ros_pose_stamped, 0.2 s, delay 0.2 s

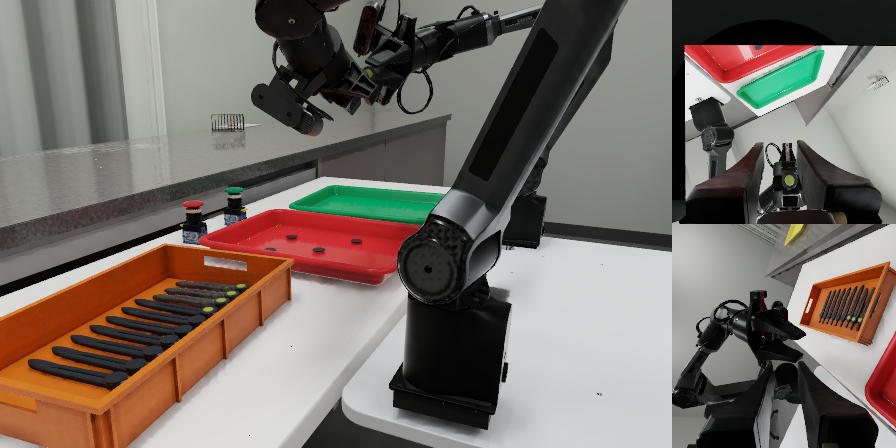R 197 -29 301, 18 96 -23, 37 -28 -88, 20. L 207 59 264, 11 -85 -51, 90 -14 41, 31. Camera -89 745 293, 39 -88 -27, -91 -41 0
right_pose: {position: {x: 0.1969, y: -0.0293, z: 0.3008}, orientation: {x: -0.778, y: -0.096, z: -0.188, w: 0.592}}
right_gripper: {position: 0.0197}
left_pose: {position: {x: 0.2073, y: 0.0586, z: 0.2637}, orientation: {x: 0.720, y: 0.488, z: -0.224, w: 0.440}}
left_gripper: {position: 0.0311}

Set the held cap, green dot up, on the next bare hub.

right_pose: {position: {x: 0.1930, y: -0.0195, z: 0.3257}, orientation: {x: -0.741, y: -0.088, z: -0.190, w: 0.638}}
right_gripper: {position: 0.0148}
left_pose: {position: {x: 0.2000, y: 0.0306, z: 0.3046}, orientation: {x: 0.645, y: 0.471, z: -0.306, w: 0.518}}
left_gripper: {position: 0.0321}
